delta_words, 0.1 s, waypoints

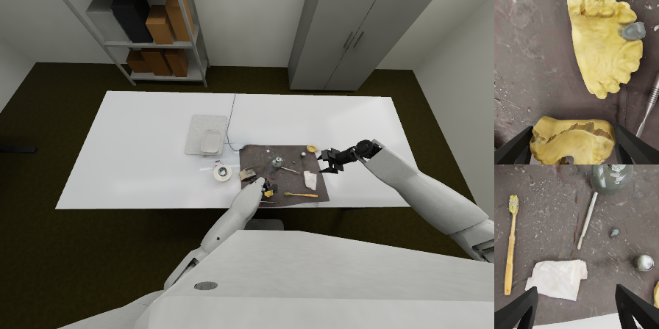R 372 733 269, -50 87 1, 2 0 100, 64. L 56 871 166, -1 100 6, 1 6 -100, 64. Base. Head 0 69. Camera 894, 0 94 35, 100 0 0

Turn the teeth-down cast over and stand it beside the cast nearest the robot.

R near 1 tipaway 0 open 1 L left 6 up 1 away 8 tipaway 0 open 15 B500500500
